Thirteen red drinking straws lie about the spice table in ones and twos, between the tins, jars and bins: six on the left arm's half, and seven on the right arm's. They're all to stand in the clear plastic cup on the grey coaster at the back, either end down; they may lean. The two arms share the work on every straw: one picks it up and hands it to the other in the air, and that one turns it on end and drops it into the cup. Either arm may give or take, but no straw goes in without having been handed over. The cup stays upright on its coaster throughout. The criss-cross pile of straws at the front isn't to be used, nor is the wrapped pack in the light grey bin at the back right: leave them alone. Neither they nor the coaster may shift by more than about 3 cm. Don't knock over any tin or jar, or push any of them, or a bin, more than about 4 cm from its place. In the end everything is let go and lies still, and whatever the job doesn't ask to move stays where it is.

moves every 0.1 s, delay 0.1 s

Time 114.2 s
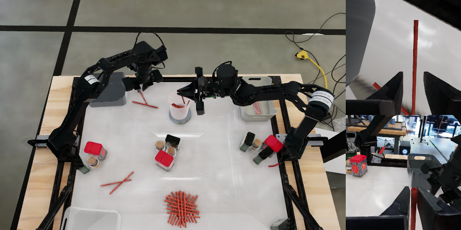C565 R505715376402518504503491600005 L464760406479597488587524542019

L499506501
L500506501
L500505500
L499506500
L499505501
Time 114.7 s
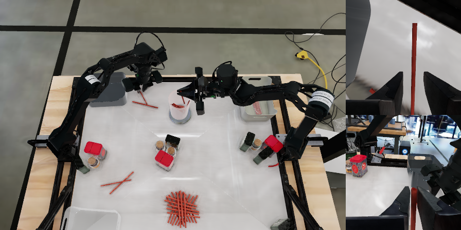C565 R505715376402518504503491600005 L463763406479597488587524542019

L500505501
L499504499
L499503499
L499504499
L500503499
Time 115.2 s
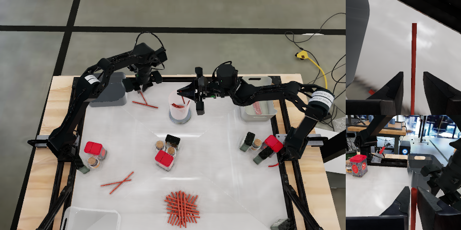C565 R505715376402518504503491600005 L463763406480597488588523542019

L499503500
L499503500
L499503499
L499503500
L499503499
L500503499
L500503499
R500500500501500500529 L500503499500500500481
R500500501501500500529 L499503500500500500481
R500501499500500500523 L499502499500500501492
R500501500500500500505 L499502499
L499503500
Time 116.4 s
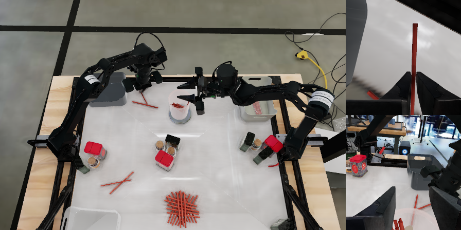C565 R505715376402518504503490599033 L464763406480597489588523542004

L499502499
hold
R499498498504500500500 L499495498
R499498497508500501500 L500487497
R498498494513499501500 L504476492500501497497
R498499492515498501500 L507469486501503495497
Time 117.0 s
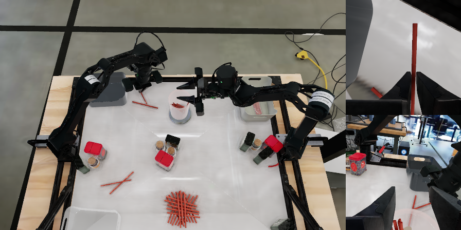C565 R505714375402517505502483599033 L463760405479597489588524542004

R499499494511499501500 L505477488501502496497
R499499494510499501500 L506481485501503495497
R498499493512499501500 L507477481502503492497
R498499493512499501500 L508478481502504492497
R498499492512499501500 L509479479502504492497
